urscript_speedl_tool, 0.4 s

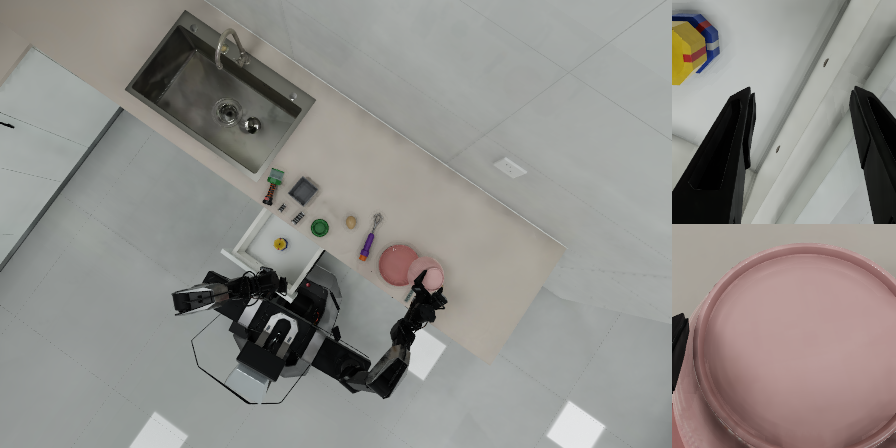R 370 1342 -133, 55 44 71, 66 29 -69, 93. L -261 1459 -130, 28 96 9, -18 14 -97, 37. Camera 1478, 0 100 6, 100 0 0

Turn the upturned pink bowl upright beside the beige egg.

speedl(in_tool([-0.055, -0.207, -0.016, 0.51, -0.11, 0.52]), a=5) # right
rq_move(112) # right
speedl(in_tool([0.110, -0.108, -0.002, 0.17, 0.54, -0.95]), a=5) # left
rq_move(155) # left
